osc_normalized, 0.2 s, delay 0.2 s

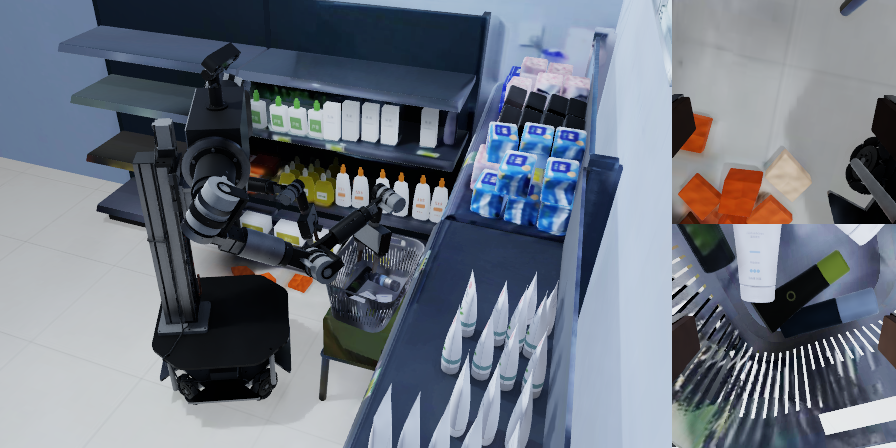R 552 -134 -404, -13 -7 -99, 55 -84 -1, 74. L 386 289 -614, 21 -6 -98, -26 -96 0, 74. Base. Head -27 39. Camera 292 -1869 966, 7 82 -56, 100 -9 0

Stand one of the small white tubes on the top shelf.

[-0.005, 0.097, -0.220, -0.016, 0.048, -0.004, -1.00, 0.000, 0.000, 0.000, 0.000, 0.000, 0.000, -1.00, 0.000, 0.000, 0.000, 0.000, 0.000]
